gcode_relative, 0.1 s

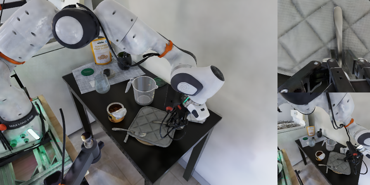R 524 -350 32, -23 31 -92, 80 60 1, 17. Camera 86 -670 691, 47 59 -66, 78 -63 -1

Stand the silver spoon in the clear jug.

G91 G1 X0.7 Y1.7 Z0.6 A0.1 B-0.2 C0.0 S0.0
